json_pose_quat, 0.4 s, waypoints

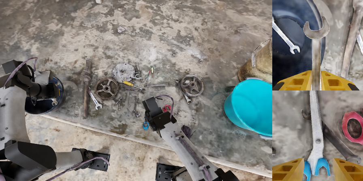R 271 -74 50, 26 1 -96, 1 -100 -1, 35. L 285 433 165, 22 9 -97, 31 -95 -1, 10. Camera 147 1 753, 34 6 -94, 16 -99 0
{"right": {"position": [0.271, -0.074, 0.050], "rotation": [0.004, -0.991, -0.007, -0.133], "gripper": 0.035}, "left": {"position": [0.285, 0.433, 0.165], "rotation": [0.025, -0.981, -0.156, -0.114], "gripper": 0.010}}

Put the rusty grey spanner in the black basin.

{"left": {"position": [0.281, 0.517, 0.154], "rotation": [0.019, -0.976, -0.183, -0.116], "gripper": 0.000}}
